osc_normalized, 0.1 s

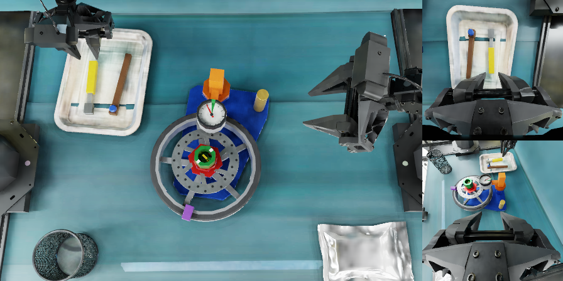R 69 -165 180, 16 72 -67, 98 -22 0, 51. L 243 282 49, -35 0 -94, 0 100 0, 34. Camera -163 5 775, 28 1 -96, 0 -100 -1

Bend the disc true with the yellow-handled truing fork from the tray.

[0.000, 0.000, 0.000, 0.000, 0.000, 0.000, -0.48, -0.010, -0.001, -0.030, 0.000, -0.001, 0.003, 0.00]
